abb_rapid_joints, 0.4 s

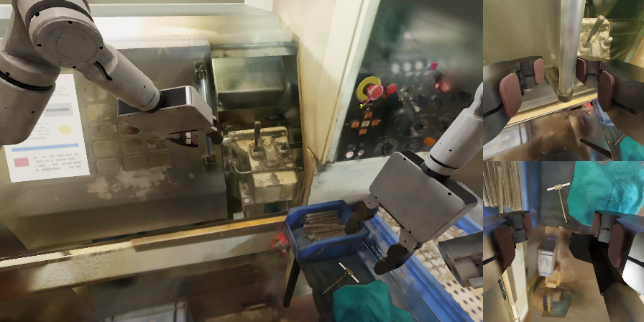R joints 161 -75 59 108 82 -139 -31, 411 -336 236, 5 11 -99, -95 -29 -8, 101. L joints -17 78 138 86 -64 -111 117, 643 111 431, 68 -18 -71, -8 -98 17, 58. Torso joints 314. Base. Camera 58 1 797, 80 0 -60, 0 -100 0
T_ROB_R: MoveAbsJ [161.3,-74.9,59.1,108.3,81.9,-139.1,-31.2], vmax, fine, tool0;
T_ROB_R: g_MoveTo 101.0;
T_ROB_L: MoveAbsJ [-16.8,77.6,138.0,86.5,-63.7,-111.0,117.2], vmax, fine, tool0;
T_ROB_L: g_MoveTo 58.1;
Set_torso [314.0];
Set_base [0.0,0.0,0.0];

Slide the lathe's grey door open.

T_ROB_L: MoveAbsJ [-16.9,76.3,137.5,87.8,-64.0,-112.8,116.7], vmax, fine, tool0;
T_ROB_L: g_MoveTo 57.7;
Set_base [0.0,0.1,0.0];
